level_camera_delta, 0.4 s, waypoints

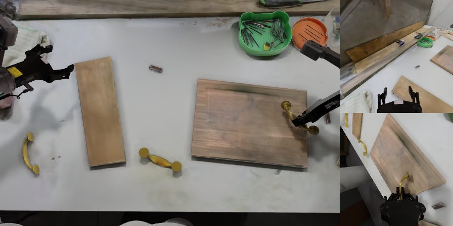R 300 792 190, -55 79 -26, 59 59 55, 8. L -294 718 330, 53 59 60, 74 2 -67, 71. Camera 866, -3 97 26, 100 3 0

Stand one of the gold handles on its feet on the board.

R504504499493533510492
